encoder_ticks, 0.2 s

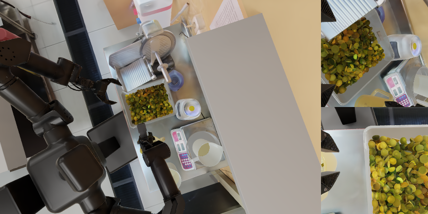R joints 81 -143 -72 -124 -108 60 -20, 286 -51 227, 0 21 -98, 96 -26 -5, 35. L joints -1 135 -53 -149 72 -21 3, 282 250 316, 48 -48 -73, -70 -71 0, 103. Camera 438 12 1362, 2 5 -100, 87 -49 0
2968,426,1233,639,824,2725,1818,35,2035,3582,1441,356,2870,1814,2086,103

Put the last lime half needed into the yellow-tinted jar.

3040,341,1237,681,885,2655,1800,36,2035,3582,1441,356,2870,1814,2086,103
